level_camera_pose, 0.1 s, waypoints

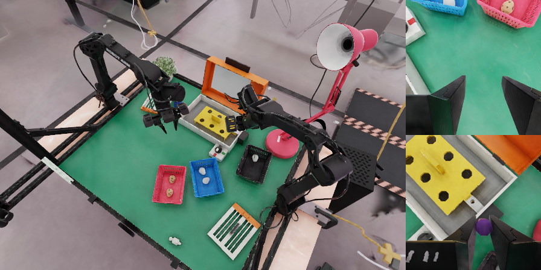R 171 779 570, -10 88 46, 98 1 17, 13. L -131 775 544, 18 92 -35, -93 3 -38, 37. Camera 914, 0 83 55, 100 0 0
R543695392490588546598501517013 L467694386518592465407503462037

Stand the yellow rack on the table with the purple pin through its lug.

R544692390491588546598500518000 L477696394522592467413503451038
